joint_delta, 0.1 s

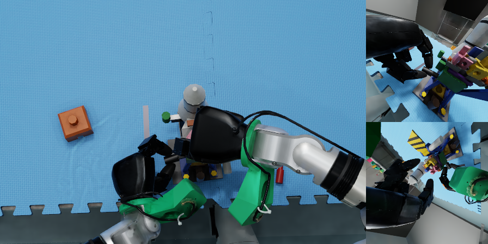R joints -63 -57 62 -10 -32 -18 6, 292 -29 194, 28 3 -96, 0 100 4, 52, tips -4 51 136, -6 112 134, -43 38 56. L joints -25 33 -60 -9 -18 41 60, 298 41 70, 40 -48 -79, -92 -16 -36, 15, tips 11 -76 131, 10 -94 131, -37 -38 67. Camera 79 29 1040, 29 -2 -96, -7 -100 0

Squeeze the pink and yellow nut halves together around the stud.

R493520510503470503501508t500501500i500500500m500500500 L500500500500500500500485i500500500m500500500
